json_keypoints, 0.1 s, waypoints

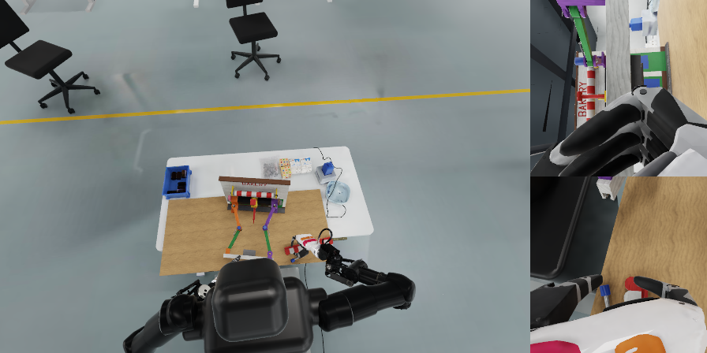R 259 -164 133, -24 56 -79, 95 29 -8, 31, tips -25 118 189, -27 169 196, -32 130 140, -50 131 137, -69 135 136. L 231 90 133, 82 -56 11, 14 1 -99, 23, tips 25 126 189, 26 170 194, 33 132 138, 50 134 137, 68 137 134. Camera 8 -25 1314, 49 -1 -87, -2 -100 0
{"right": {"points": [287.4, -231.6, 227.8, 234.7, -171.3, 134.8, 283.7, -156.5, 130.8], "thumb": [-25.0, 117.9, 189.3], "index": [-26.5, 169.4, 196.0], "middle": [-32.5, 129.8, 140.0], "ring": [-50.0, 130.8, 137.4], "little": [-69.3, 135.4, 136.0]}, "left": {"points": [132.7, 157.4, 120.1, 233.9, 90.0, 112.1, 228.1, 89.7, 154.3], "thumb": [24.7, 125.5, 189.1], "index": [25.9, 169.5, 194.5], "middle": [32.8, 132.1, 138.5], "ring": [49.8, 134.0, 136.9], "little": [68.3, 136.7, 134.5]}}

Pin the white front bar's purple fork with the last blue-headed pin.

{"right": {"points": [260.5, -206.9, 206.9, 217.7, -176.2, 96.1, 264.1, -155.9, 95.4], "thumb": [-24.9, 119.0, 189.1], "index": [-26.4, 168.3, 195.7]}, "left": {"points": [132.9, 157.4, 120.4, 232.5, 89.8, 123.6, 229.8, 89.7, 143.4], "thumb": [24.7, 125.2, 189.2], "index": [25.9, 169.6, 194.5]}}
